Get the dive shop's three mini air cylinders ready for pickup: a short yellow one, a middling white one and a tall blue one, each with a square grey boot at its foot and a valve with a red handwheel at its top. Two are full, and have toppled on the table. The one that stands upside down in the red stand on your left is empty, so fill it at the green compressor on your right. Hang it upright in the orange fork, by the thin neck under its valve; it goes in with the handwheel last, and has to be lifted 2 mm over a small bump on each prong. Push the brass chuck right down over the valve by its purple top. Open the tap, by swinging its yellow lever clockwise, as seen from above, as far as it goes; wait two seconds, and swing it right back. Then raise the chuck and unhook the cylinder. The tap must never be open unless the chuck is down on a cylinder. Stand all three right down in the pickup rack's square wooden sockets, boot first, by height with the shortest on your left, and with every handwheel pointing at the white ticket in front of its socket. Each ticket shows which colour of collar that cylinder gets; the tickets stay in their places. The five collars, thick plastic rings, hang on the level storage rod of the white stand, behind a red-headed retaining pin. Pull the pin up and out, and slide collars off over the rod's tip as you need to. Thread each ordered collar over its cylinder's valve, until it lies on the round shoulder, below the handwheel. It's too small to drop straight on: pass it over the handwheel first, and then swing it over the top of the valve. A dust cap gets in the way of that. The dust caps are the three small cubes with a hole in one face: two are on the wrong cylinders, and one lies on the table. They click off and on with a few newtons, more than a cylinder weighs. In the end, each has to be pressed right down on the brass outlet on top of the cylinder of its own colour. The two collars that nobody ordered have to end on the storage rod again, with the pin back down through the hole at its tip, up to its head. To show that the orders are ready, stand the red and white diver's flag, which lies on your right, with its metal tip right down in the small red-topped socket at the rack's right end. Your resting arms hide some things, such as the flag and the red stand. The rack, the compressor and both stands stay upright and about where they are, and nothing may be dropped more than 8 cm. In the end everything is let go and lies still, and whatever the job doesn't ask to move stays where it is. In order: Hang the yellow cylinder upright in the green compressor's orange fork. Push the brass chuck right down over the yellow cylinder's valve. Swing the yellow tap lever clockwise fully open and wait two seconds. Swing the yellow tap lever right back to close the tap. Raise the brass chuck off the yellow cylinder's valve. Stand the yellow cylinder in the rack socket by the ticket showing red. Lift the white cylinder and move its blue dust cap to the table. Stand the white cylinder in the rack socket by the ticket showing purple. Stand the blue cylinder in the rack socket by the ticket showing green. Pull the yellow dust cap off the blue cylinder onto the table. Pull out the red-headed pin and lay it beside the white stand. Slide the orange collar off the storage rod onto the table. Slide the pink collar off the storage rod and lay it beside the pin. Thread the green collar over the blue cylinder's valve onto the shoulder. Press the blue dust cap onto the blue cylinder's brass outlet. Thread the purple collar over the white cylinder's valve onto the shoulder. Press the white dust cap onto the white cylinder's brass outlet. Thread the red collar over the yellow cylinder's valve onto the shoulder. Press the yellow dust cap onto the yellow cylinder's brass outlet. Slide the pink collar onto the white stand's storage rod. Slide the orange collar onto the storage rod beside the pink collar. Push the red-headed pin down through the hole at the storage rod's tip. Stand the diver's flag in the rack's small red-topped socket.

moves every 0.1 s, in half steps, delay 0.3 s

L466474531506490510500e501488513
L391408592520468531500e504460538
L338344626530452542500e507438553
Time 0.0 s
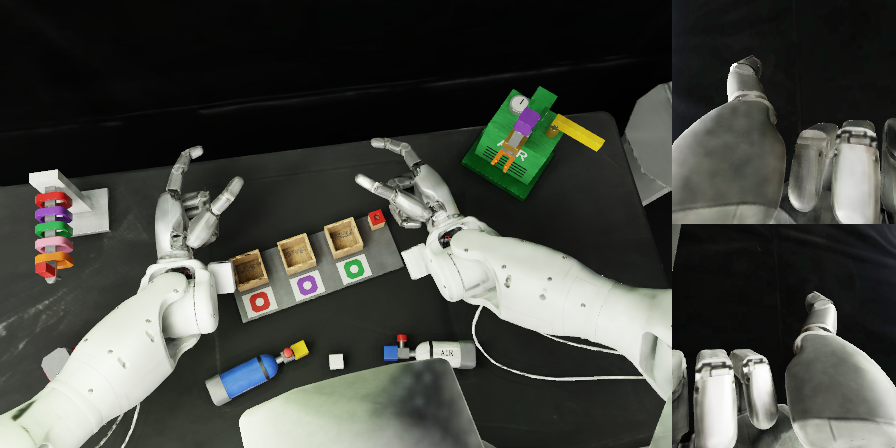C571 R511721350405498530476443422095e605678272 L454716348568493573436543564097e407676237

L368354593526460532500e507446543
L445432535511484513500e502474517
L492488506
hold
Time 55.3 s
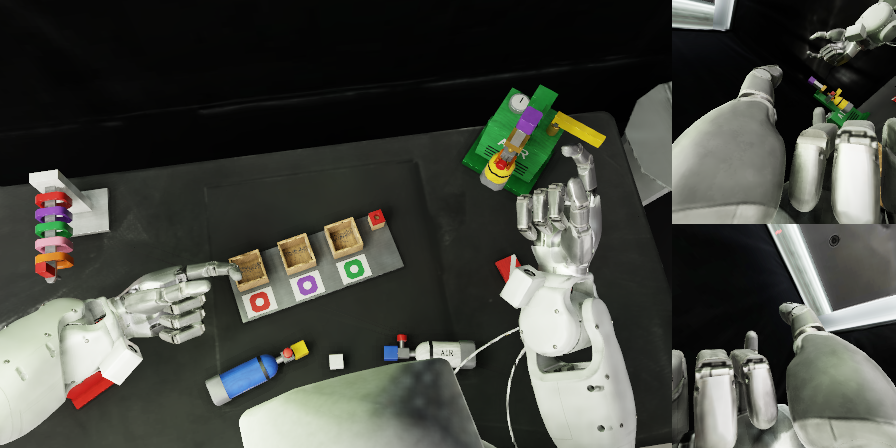C571 R567667325462413532496466406039e590714210 L460701298589454494545580540057e396647232

R500520510485480550500e500500500
R495526511485480550500e500500502
R493534513483478549500e500500502
R489538514481478549500e500500500
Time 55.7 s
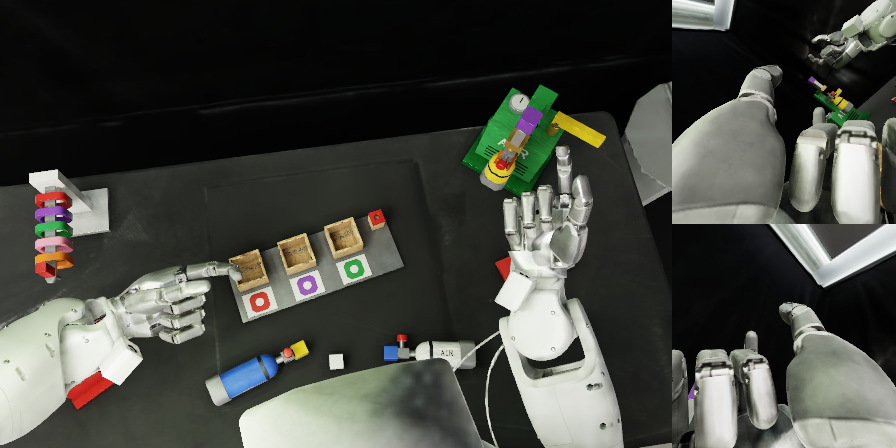C571 R568671327494408539527460412039e590714210 L460701298589454494545580540057e396647232

R483542513481480549500e500500502
R477544511479480549500e500500502
R475544509480480545500e500500500
R474542506481482541500e502500500
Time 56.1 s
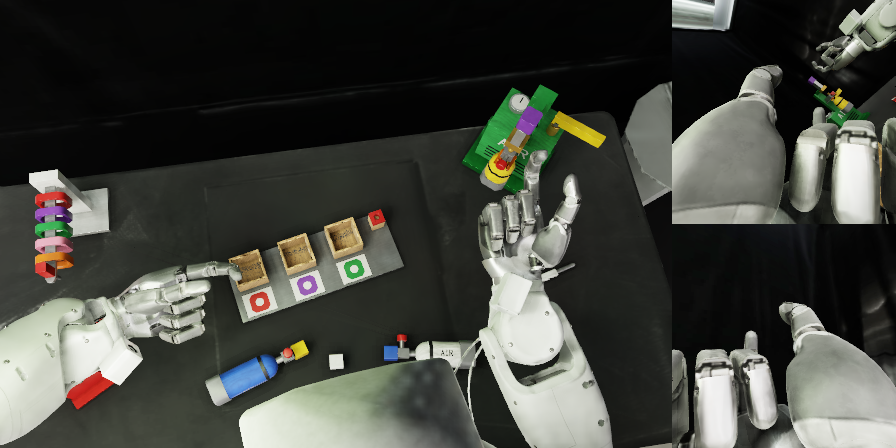C571 R566678330517416551552463423039e590714210 L460701298589454494545580540057e396647232

R470540504481484537500e502500502
R472538504483486531500e500500502
R475532503486488528500e500500502
R477526501487490522500e500500502
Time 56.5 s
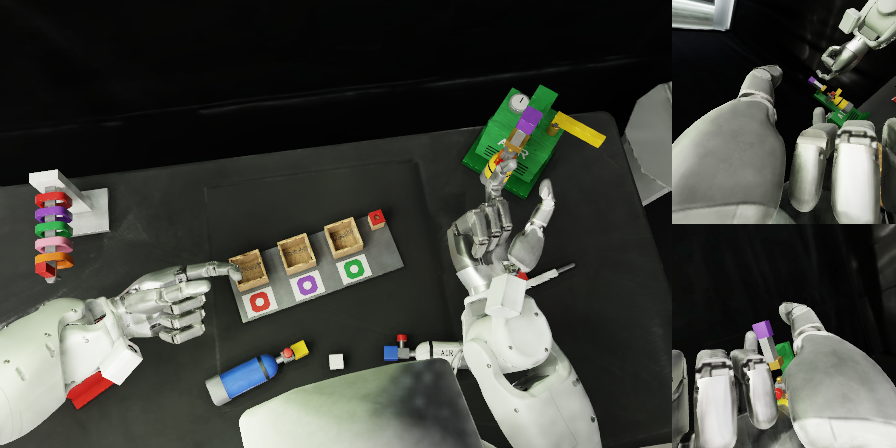C571 R560689332534435568574473438039e590714210 L460701298589454494545580540057e396647232

R484518498491494514500e500500500
R490512500496496509500e500500500
R496504501e500500502
R500502500
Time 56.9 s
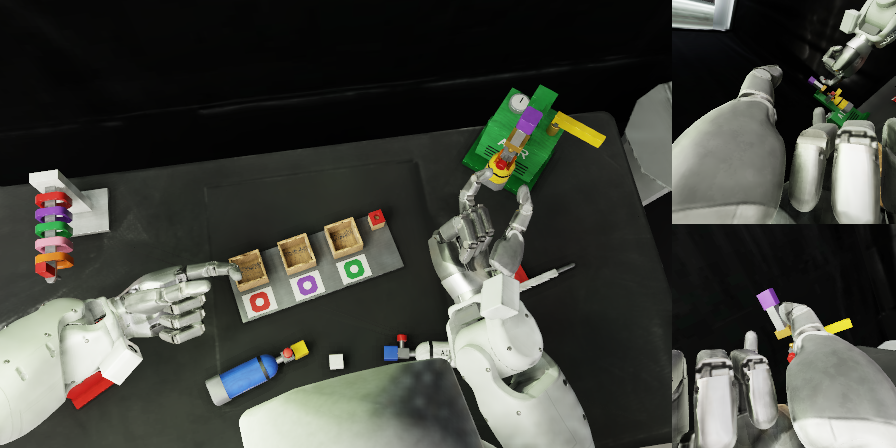C571 R556693332538446575580479444039e590714210 L460701298589454494545580540057e396647232

hold
hold
hold
hold
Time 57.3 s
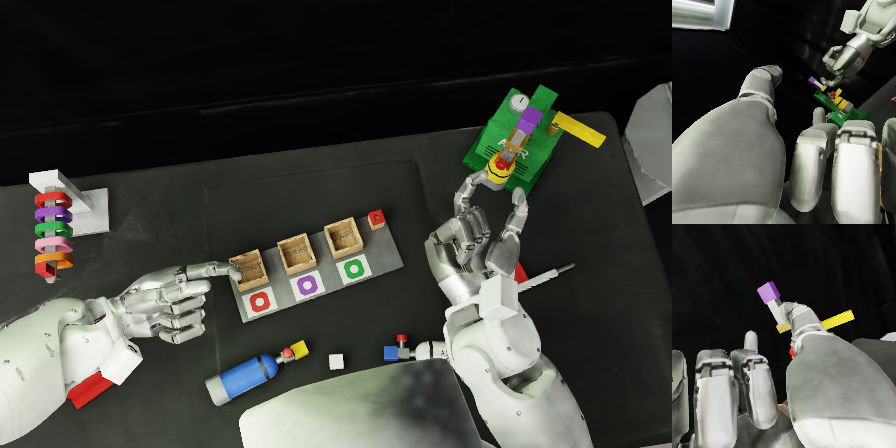C571 R555694332538447575581480445040e590714211 L460701298589454494545580540057e396647232

R501504504498502502500e499500504
R506512512494502507500e500502510
R512524521488502516500e502502517
R518536529483504523500e503502523
R519542535480504526500e502502529
R518546537477504530500e503502533
R516548536477504530500e505500534
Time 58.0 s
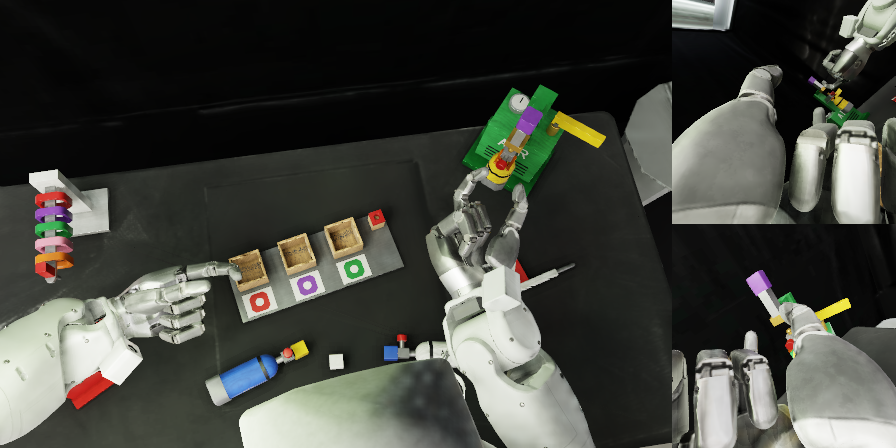C571 R557699336545458579582485445040e590715214 L460701298589454494545580540057e396647232

R513546534477502530500e503500533
R508542528477502528500e504498530
R505536524481502522500e502498527
R502526517486502517500e501498521
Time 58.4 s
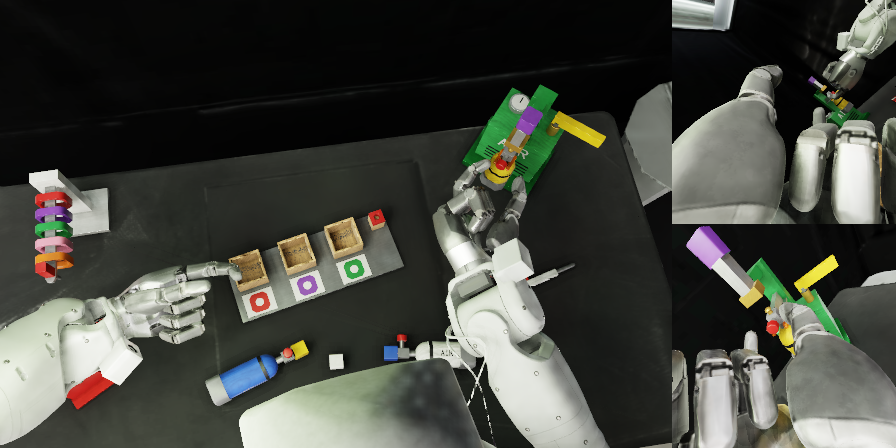C571 R561710344553484583584495445040e591715221 L460701298589454494545580540057e396647232

R502514509492502510500e502498511
R502506502e501500504
hold
hold
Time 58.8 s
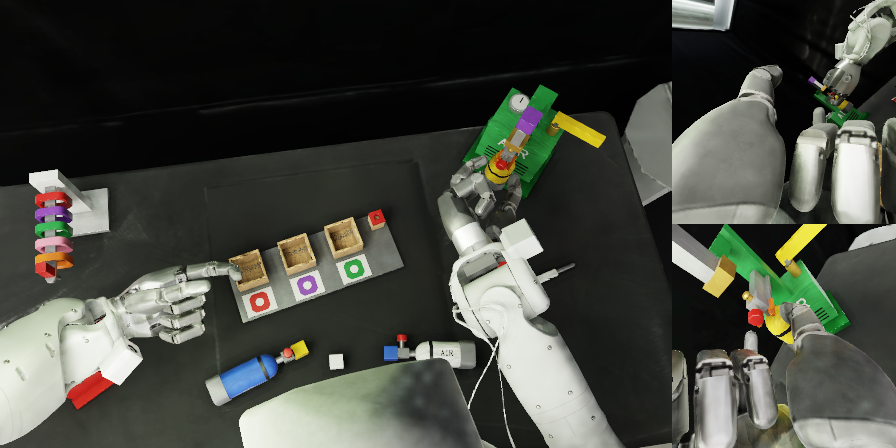C571 R561715347555500583583500445040e591714225 L460701298589454494545580540057e396647232

hold
hold
R500500500500500500517
R500500500500500500517
R500500500500500500509
